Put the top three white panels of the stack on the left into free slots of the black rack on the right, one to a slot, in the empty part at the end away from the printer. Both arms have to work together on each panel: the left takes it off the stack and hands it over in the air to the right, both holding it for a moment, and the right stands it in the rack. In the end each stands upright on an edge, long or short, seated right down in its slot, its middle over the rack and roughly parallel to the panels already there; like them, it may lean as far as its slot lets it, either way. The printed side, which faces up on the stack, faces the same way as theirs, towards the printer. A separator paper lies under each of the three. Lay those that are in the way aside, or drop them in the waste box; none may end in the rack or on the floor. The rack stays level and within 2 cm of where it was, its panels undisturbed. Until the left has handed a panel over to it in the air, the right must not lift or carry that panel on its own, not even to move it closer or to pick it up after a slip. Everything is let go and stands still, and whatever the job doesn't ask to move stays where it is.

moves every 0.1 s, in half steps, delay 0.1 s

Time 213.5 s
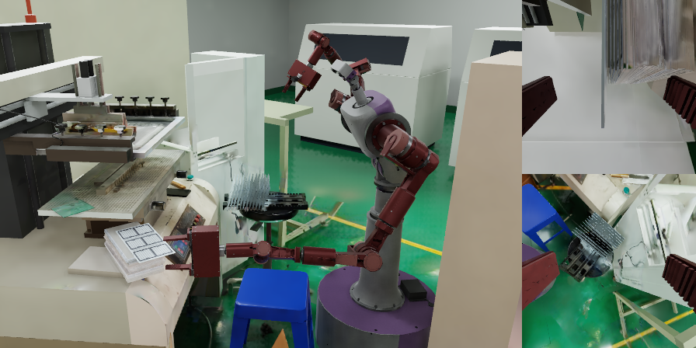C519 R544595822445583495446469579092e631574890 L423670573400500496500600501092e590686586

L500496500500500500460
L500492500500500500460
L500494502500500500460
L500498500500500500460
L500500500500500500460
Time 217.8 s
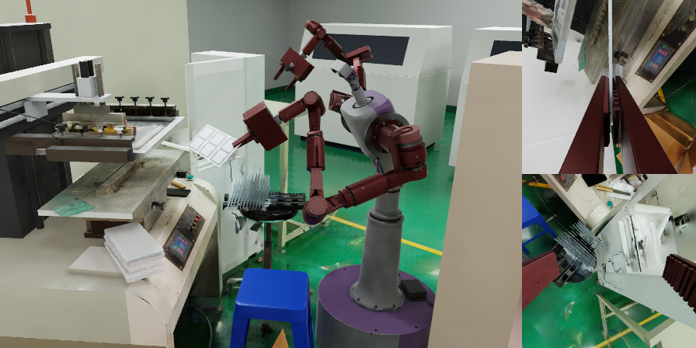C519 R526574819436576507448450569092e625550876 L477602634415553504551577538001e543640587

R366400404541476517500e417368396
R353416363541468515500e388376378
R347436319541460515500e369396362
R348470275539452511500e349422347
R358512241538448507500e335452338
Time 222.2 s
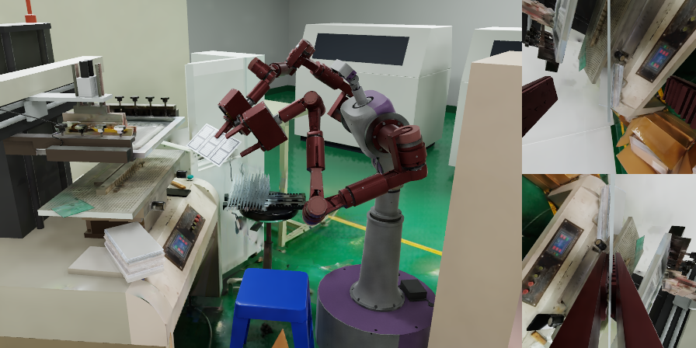C519 R462602655434563459450423461002e540549774 L477601634415553504550577539091e543640587

hold
R495502516502502500499e499496508
R479510563506506498499e495488536
R461524626510512495499e493476572
R451542687515520489499e495470604
R457560742517526483499e503466633
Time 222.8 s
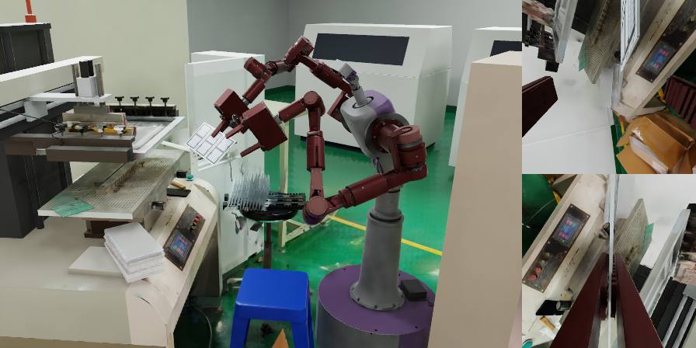C519 R455607680434568469444428460002e541545788 L477601634415553504550577539091e543640587

R476576785518532477499e515468657
R509596819518536471499e528474674
R553614831515538463499e545484684
R541568689506522476499e530494608
R571578680504524474499e540504607
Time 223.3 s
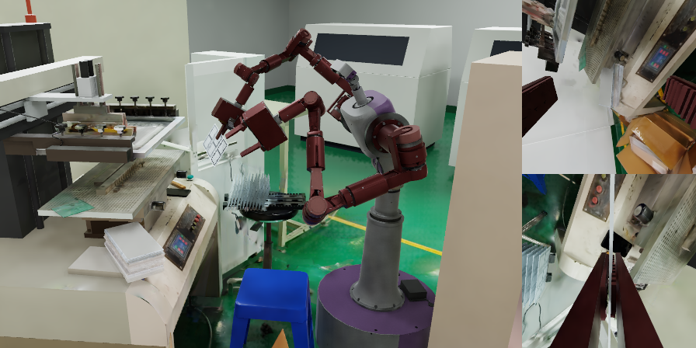C519 R459630754449586498418451471002e548540829 L477601634415553504550577539091e543640587

R643620737501534458499e568512649
R693638742500536448499e583524660
R711626686494532447499e586536643
R707604631489528453499e582542618
R689582580489520461499e572538591
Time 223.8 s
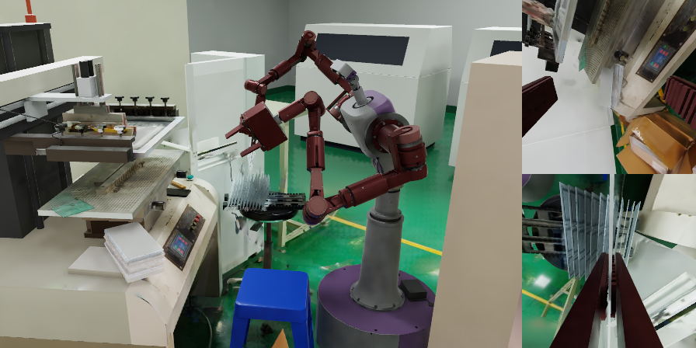C519 R507661804490599504400491497002e564545859 L477601634415553504550577539091e543640587

R645556544490514469499e555534566
R583530522493508481499e529522536
R530510506496504494499e513508513
R506502502
hold
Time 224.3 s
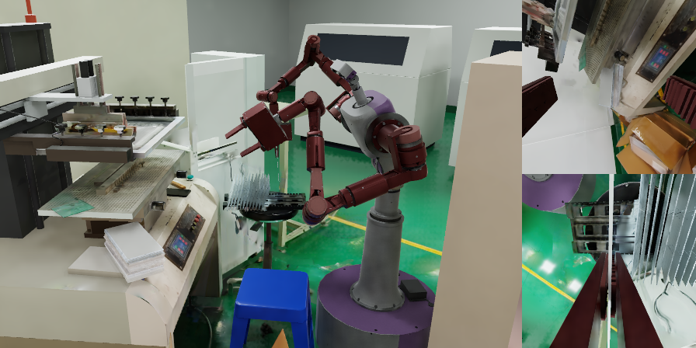C519 R528669811506600499400506505002e572551871 L477601634415553504550577539091e543640587

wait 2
R494518500e486502495
R486566499502500500499e455516485
R486618499e423536476
R498646500e410552473
R510638495e420556474
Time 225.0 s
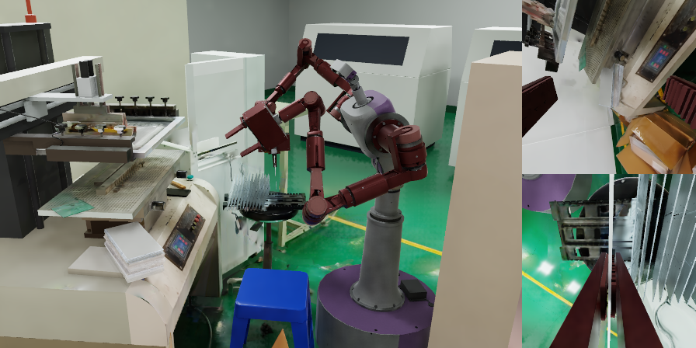C519 R525690810505600499400505505002e563556868 L477601634415553504550577539091e543640587

R516594495500498498499e447542482
R510538499e480518493
R502506500
hold
hold
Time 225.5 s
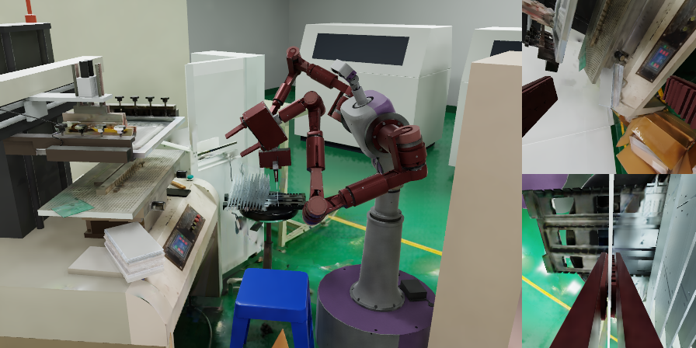C519 R528702809506600499400506504002e554562865 L477601634415553504550577539091e543640587

hold
R502502500
R504504498
R504504498500498500499
R504504500
R502504502
R502506500
R502506500
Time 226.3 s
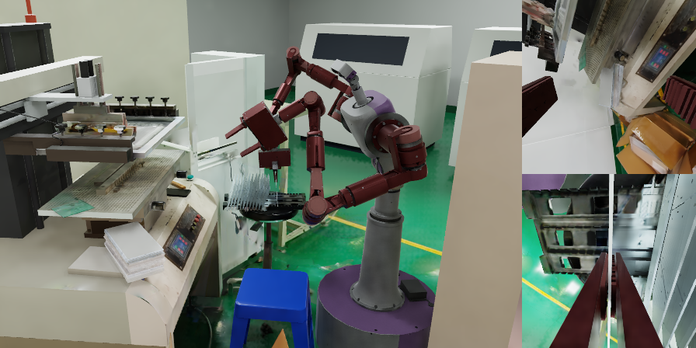C519 R527703809505600499400505504002e553562865 L477601634415553504550577539091e543640587

R500506500
R500504500
R500504500
R500506500
R502506500
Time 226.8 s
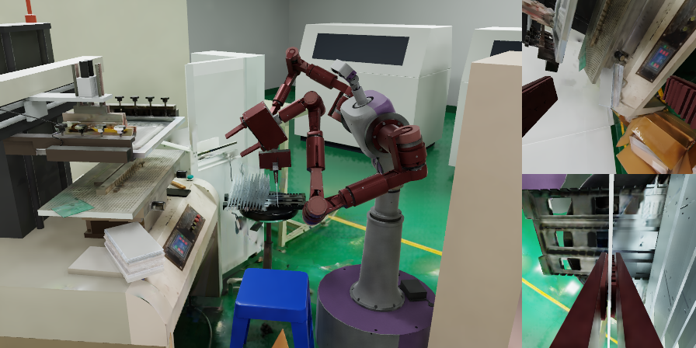C519 R527704809506600499400506503002e553563865 L477601634415553504550577539091e543640587

R502506500
R500506500
R498502500
R496500502
R496498502
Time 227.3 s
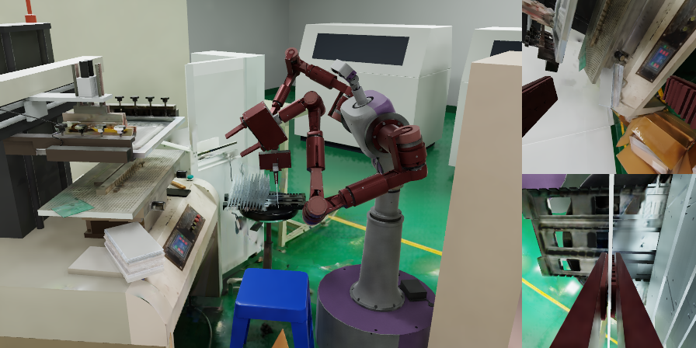C519 R527705809506600499400506503002e552563864 L477601634415553504550577539091e543640587

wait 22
R502500500
R504500500
R504500500
R504500500
hold
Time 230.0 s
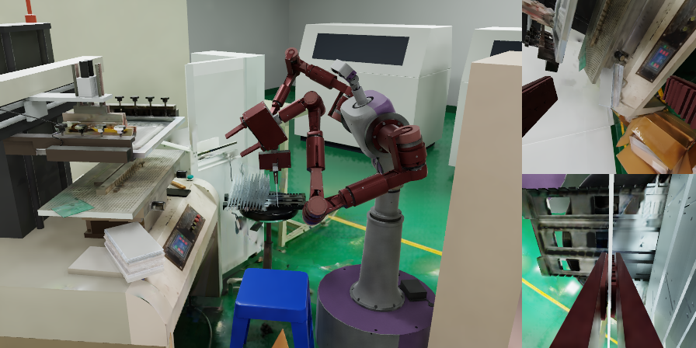C519 R527705809506600499400506503002e552563864 L477601634415553504550577539091e543640587

R504500500
R506500500
hold
hold
R504500498
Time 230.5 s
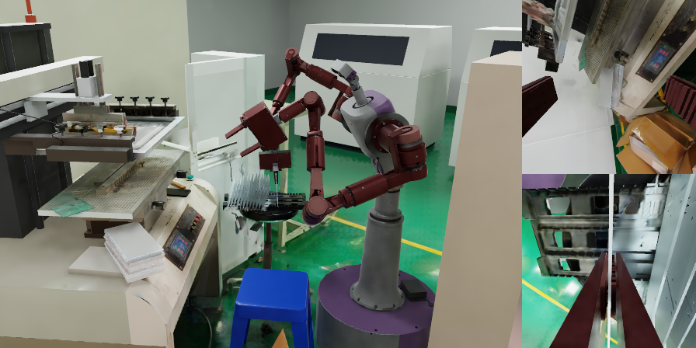C519 R527705809505600499400505504002e552563864 L477601634415553504550577539091e543640587

R504500500
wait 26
R502500500
hold
R504500500
R504502500
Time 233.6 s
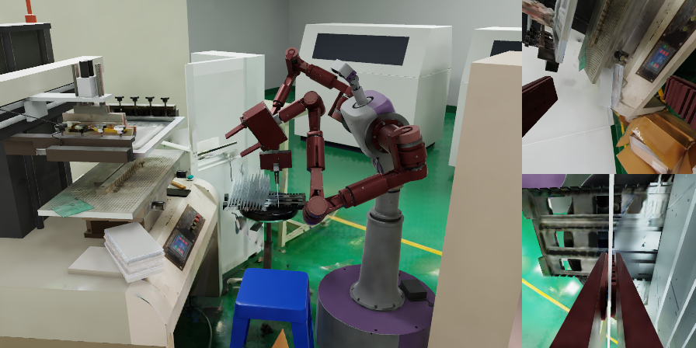C519 R528705809505600499400505503002e552563864 L477601634415553504550577539091e543640587

R506504500
R506504498
R502506500
R500504500
hold
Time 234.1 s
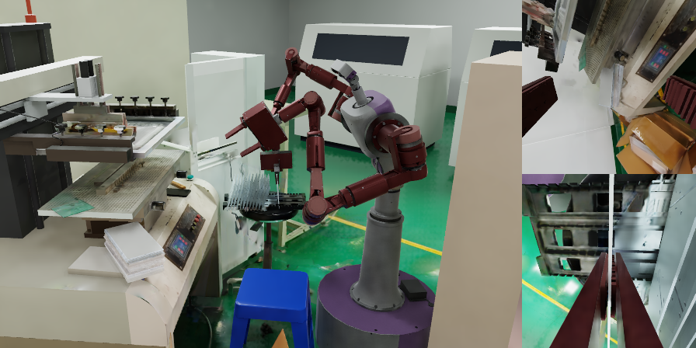C519 R529706810505600500400505503002e552563864 L477601634415553504550577539091e543640587

R502502500
R502504500
hold
hold
hold
R500502500
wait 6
R500502500
hold
hold
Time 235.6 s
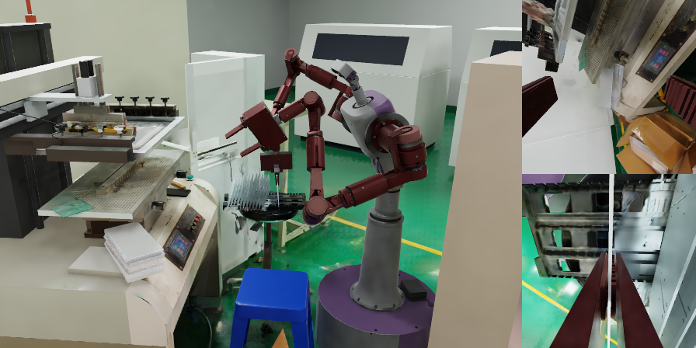C519 R529707810504600499400504503002e552564864 L477601634415553504550577539091e543640587

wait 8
R500500500500500500525
R500500500500500500525
R500500500500500500510
hold
hold
hold
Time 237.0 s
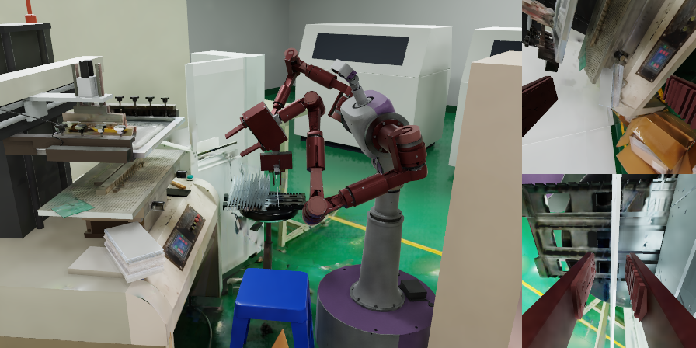C519 R529707810504600499400504503026e553563865 L477601634415553504550577539091e543640587

R498480500
R498460500
R496434500
R492414499
R490446499
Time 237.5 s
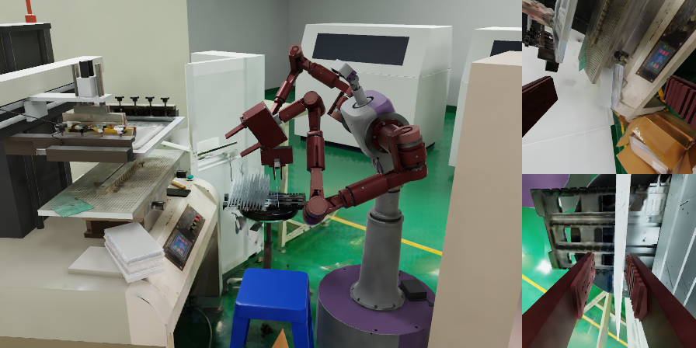C519 R529694810506600500400506504026e557560866 L477601634415553504550577539091e543640587

R494484500
hold
hold
L492504499e500502498
L472516500496502498500e504506494
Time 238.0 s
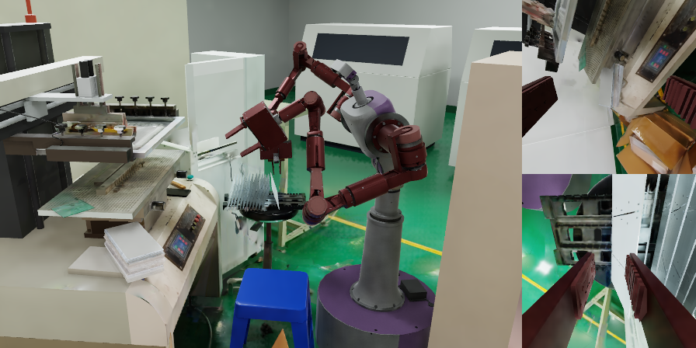C519 R528692810505600500400505504026e561557868 L476602634415553504550577539091e543641586

L444532496492506493500e509508489
L420550490491508491500e513514481
L401570481489510491500e520518475
L388588468487510491500e524522472
L383606450487510491500e526522470
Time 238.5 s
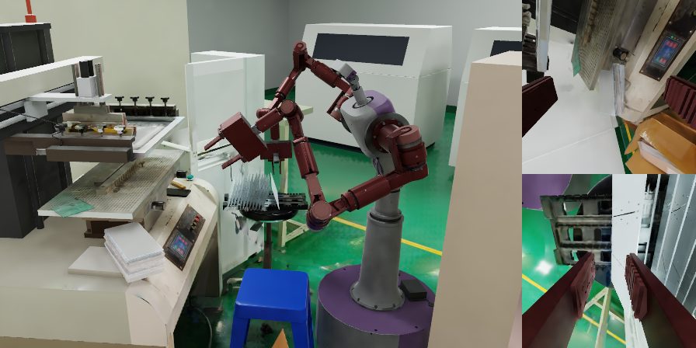C519 R528692810505600500400505504026e561557868 L453617630419559505558577527091e547644581

L382620433486510493500e528522468
L388634416486508493500e528522468
L401640401486506493500e528518468
L416638388486504495500e528516470
L434628385488502497500e528516474
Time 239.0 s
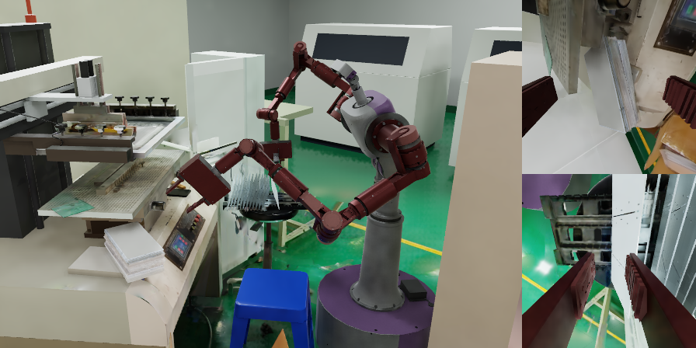C519 R528692810505600500400505504026e561557868 L424651607423564503564576511091e554649573

L452618386488500497500e524514478
L469596402488502497500e519510481
L481570424492500499500e515506485
L491542453496498500500e511504491
L497518482e504502498
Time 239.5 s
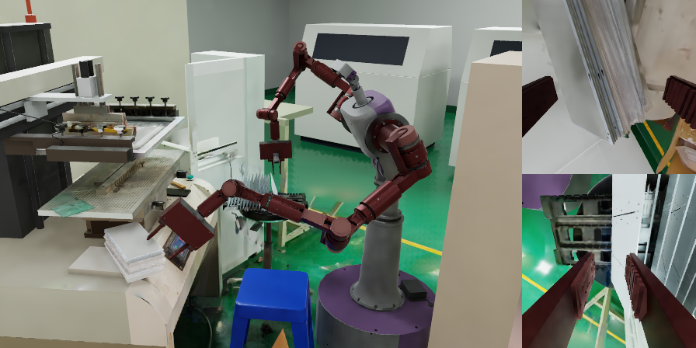C519 R528692810505600500400505504026e561557868 L416675583425566497566575504091e559652569

hold
hold
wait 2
L500510502500502504500
L500522504500500506500
L502530504500500506500
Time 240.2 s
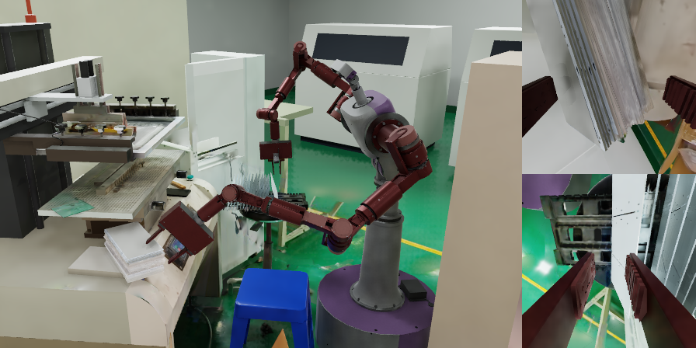C519 R528692810505600500400505504026e561557868 L415677584423564497564577504091e561653568

L502522504
L510510495
L519504485
L523504482
L523502482
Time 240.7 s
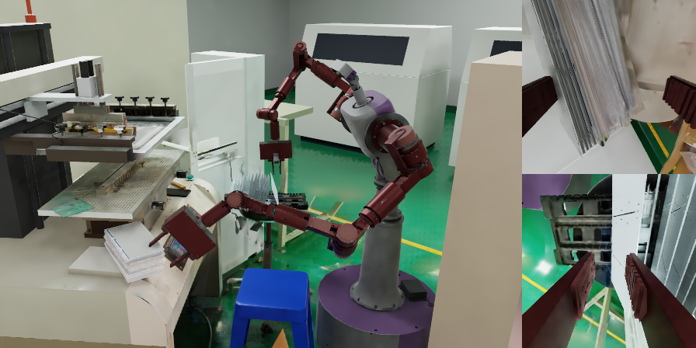C519 R528692810505600500400505504026e561557868 L418678583421561498561579502091e565657566

L519504487
L519504485
L523502484
L523502482
L521504483
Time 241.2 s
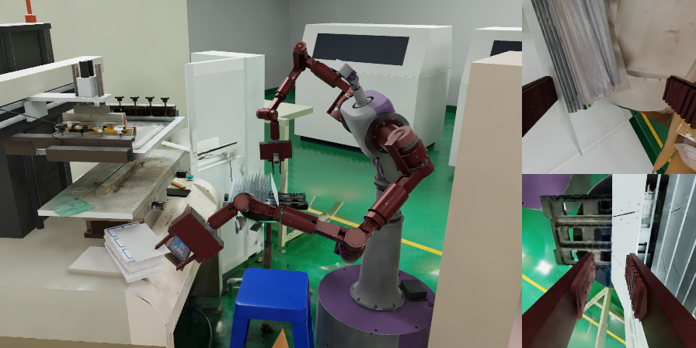C519 R528692810505600500400505504026e561557868 L424678579421561498561579503091e571659562

L519504485
L507494488499498516500
L497484490498498532500
L495482492497502536500
L497488492498502534500
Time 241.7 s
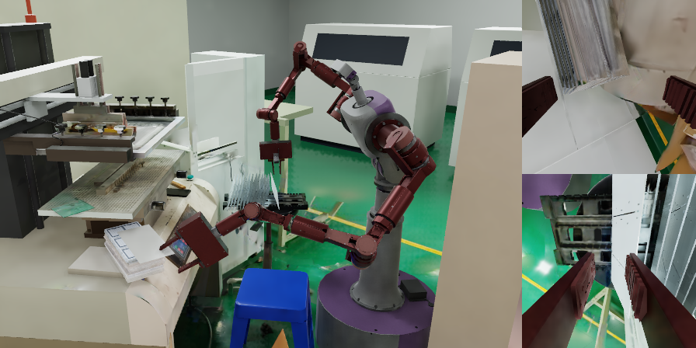C519 R528692810505600500400505504026e561557868 L425676576411546497546589502091e579665561

L496486494498500534500
L497486492498500532500
L494486494498500534500
L494484494498500534500
L496482494498500534500
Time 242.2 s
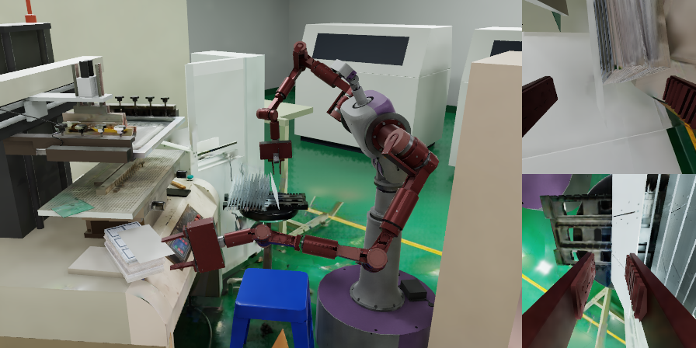C519 R528692810505600500400505504026e561557868 L424670573401515496515599499091e588677570

L496488494500500534500
L498494500501500518500
L500502504
hold
hold
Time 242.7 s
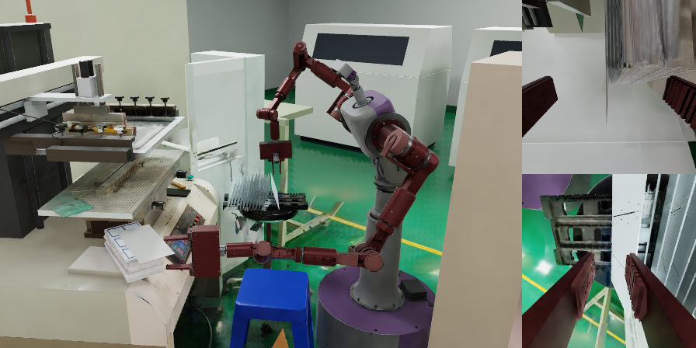C519 R528692810505600500400505504026e561557868 L424669573400501497501600499091e590686584

hold
L500500500500500500460
L500498500500500500460
L500498500500500500460
L500500500500500500460
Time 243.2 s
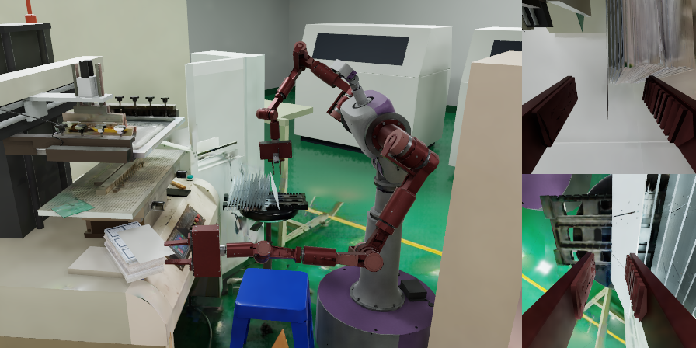C519 R528692810505600500400505504026e561557868 L424669572400500497500600499039e590686584

L500500500500500500461
L500500500500500500477
hold
hold
hold
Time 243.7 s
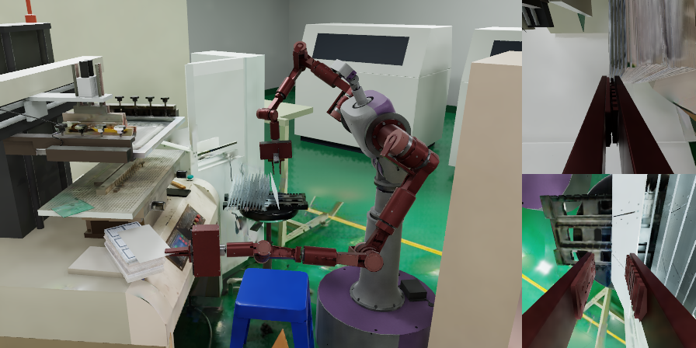C519 R528692810505600500400505504026e561557868 L424669573400500497500600499000e592684580

L534476494499500490500
L569452491497500482500
L583442488493500479500
L583442486496500478500
L581448484498500476500
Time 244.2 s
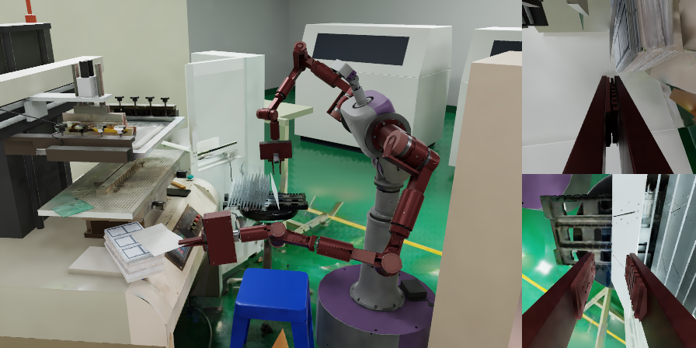C519 R528692810505600500400505504026e561557868 L440658570401516496516599499000e600673558

L581442486498500478500
L581440484496500478500
L581440486496500478500
L547464489497500488500
L510490495
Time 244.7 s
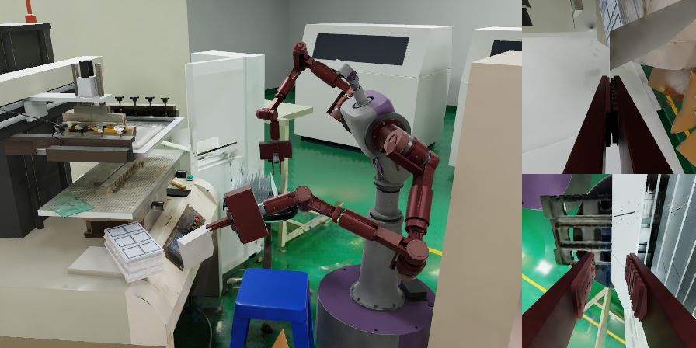C519 R528692810505600500400505504026e561557868 L458643568406533496533594496000e608656539

hold
hold
hold
hold
hold
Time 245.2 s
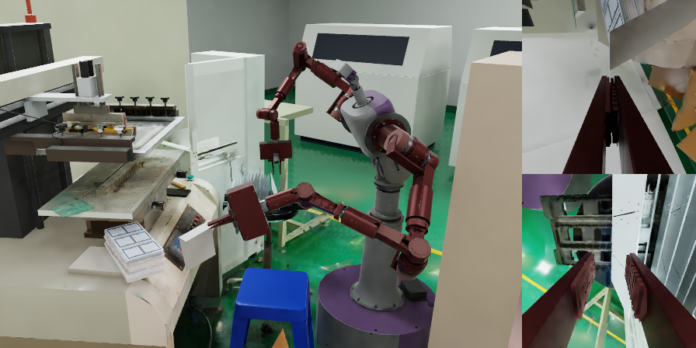C519 R528692810505600500400505504026e561557868 L458644568406533496534594496000e608655538

hold
hold
hold
hold
hold
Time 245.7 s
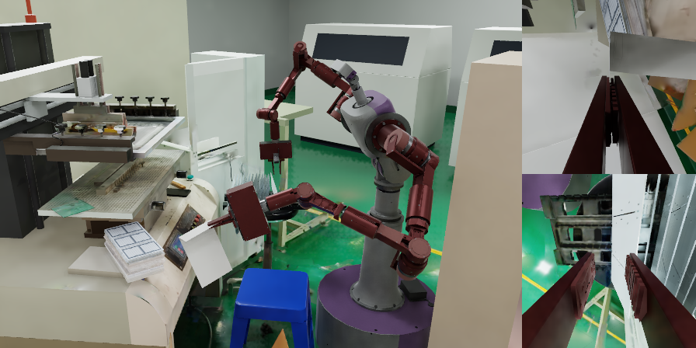C519 R528692810505600500400505504026e561557868 L458644568406533496534594496000e608655538

hold
hold
hold
hold
hold
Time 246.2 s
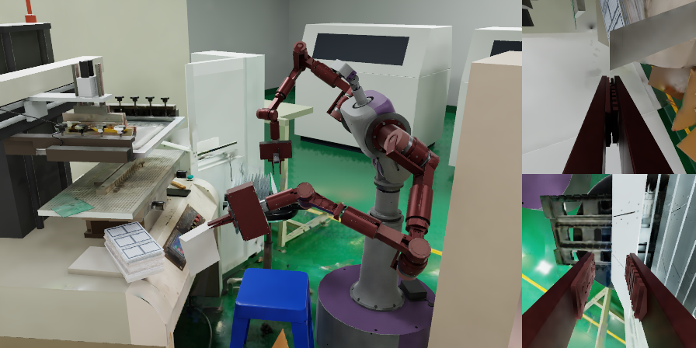C519 R528692810505600500400505504026e561557868 L458644568406533496534594496000e608655538

hold
hold
hold
hold
L517558515497502490500e512506501
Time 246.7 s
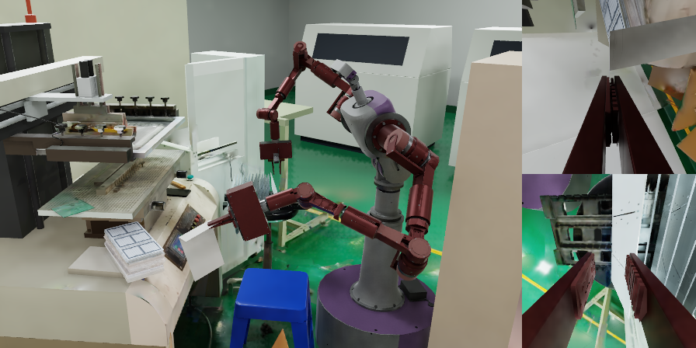C519 R528692810505600500400505504026e561557868 L458644568406533496534594496000e610655538

L569702551487506461500e540512503
L656850587479514428500e568514503
L618734557487510451500e548508501
L674740561486514445500e554504502
L639676544487512459500e542502501
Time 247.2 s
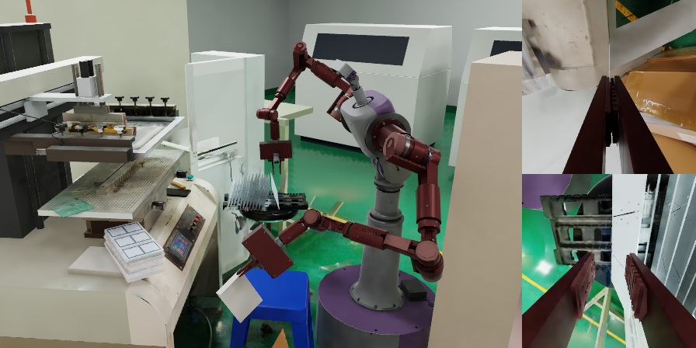C519 R528692810505600500400505504026e561557868 L489706584429571496570568479000e620657538

L707702553488516449500e554500502
L652636535490512465500e540500501
L682634539493512459500e540500503
L674612533491512463500e536498501
L597558519497506480500e518498501
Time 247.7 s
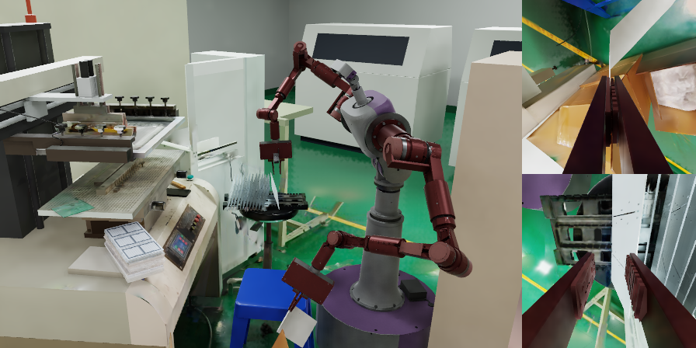C519 R528692810505600500400505504026e561557868 L537749595463593495587533465000e630657538

L514506503
hold
hold
hold
hold
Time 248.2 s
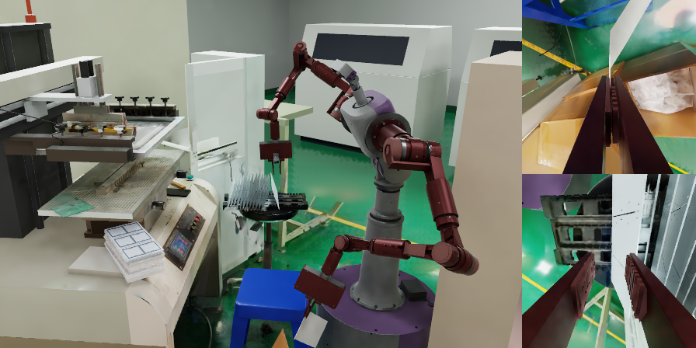C519 R528692810505600500400505504026e561557868 L539750596463593496587533464000e632657539

hold
hold
hold
L505516458486498497500e498498500
L521550353456494493500e498492494
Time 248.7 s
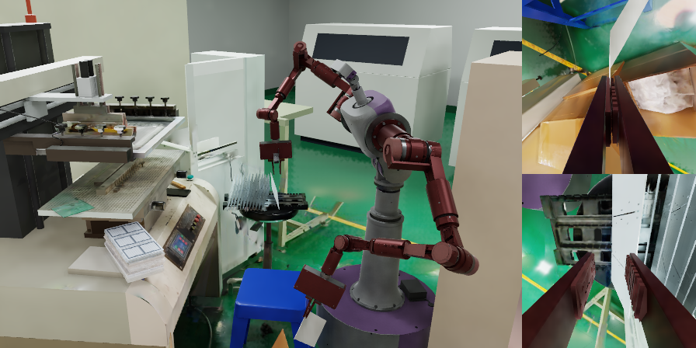C519 R528692810505600500400505504026e561557868 L538750593464593492588531464000e632656538

L538560248427492489500e501484490
L553536201411490488500e501482488
L553496231418494490500e499482490
L536480328446498492500e501486492
L515490435478498496500e498498498
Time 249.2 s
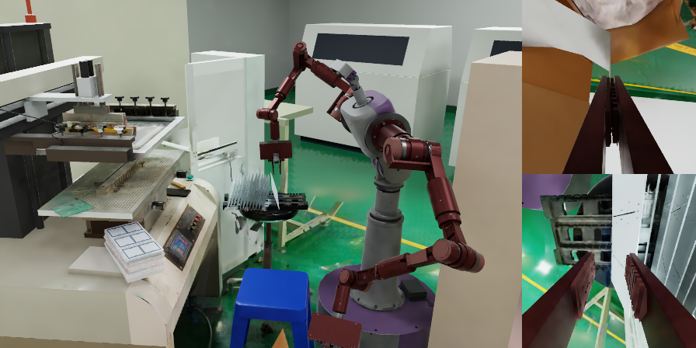C519 R528692810505600500400505504026e561557868 L550756527474569432592495460000e632653536

L501500490
hold
hold
hold
hold
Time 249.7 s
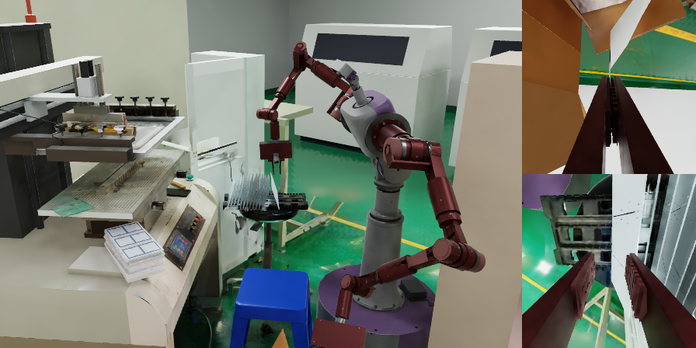C519 R528692810505600500400505504026e561557868 L550756526475568432592494460000e632653536

hold
hold
hold
hold
hold
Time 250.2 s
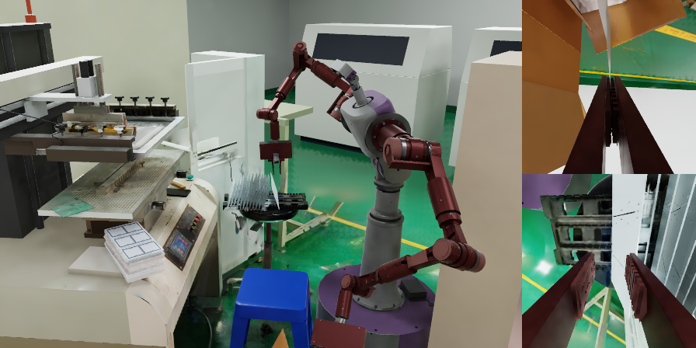C519 R528692810505600500400505504026e561557868 L550756526475568432592494460000e632653536

hold
hold
hold
hold
hold
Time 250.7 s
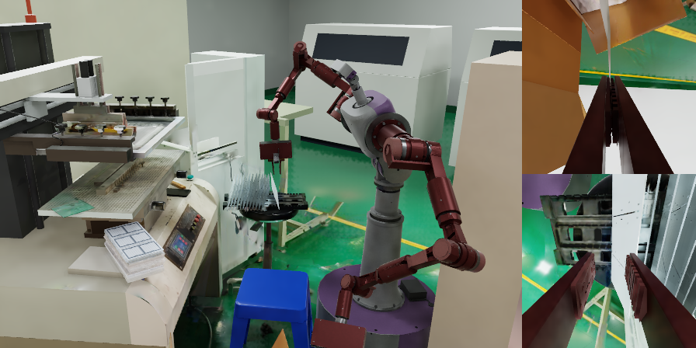C519 R528692810505600500400505504026e561557868 L550756526475568432592494460000e632653536

hold
hold
hold
hold
hold
